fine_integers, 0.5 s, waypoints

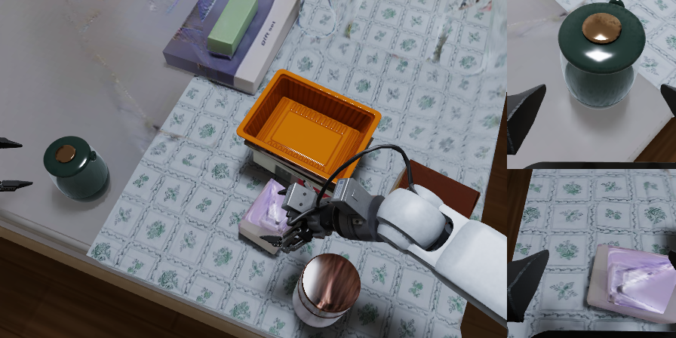R 402 142 183, 0 75 -66, 100 0 0, 98. L 321 660 176, 55 -50 -67, -68 -73 0, 98. Camera 101 55 1010, 42 17 -89, 37 -93 0
40205,14157,18341,-17176,-17237,-7713,9840,32063,65974,17578,24467,-9619,10907,9811

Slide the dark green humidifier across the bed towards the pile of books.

40233,14940,17677,-17177,-17238,-7714,9840,32245,65695,14190,24492,-9647,10848,9216
